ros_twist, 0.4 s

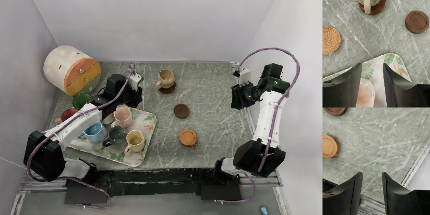R 276 -366 247, 50 26 -82, 45 -89 -1, 32. L 338 81 199, 65 -54 -53, -63 -78 1, 34. Camera -177 5 958, 51 -4 -86, -2 -100 4

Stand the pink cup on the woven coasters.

right_twist: {linear: {x: 0.000, y: 0.000, z: 0.000}, angular: {x: 0.00, y: 0.00, z: 0.00}}
right_gripper: {position: 0.032}
left_twist: {linear: {x: -0.074, y: 0.053, z: -0.023}, angular: {x: 0.13, y: 0.17, z: 0.03}}
left_gripper: {position: 0.033}
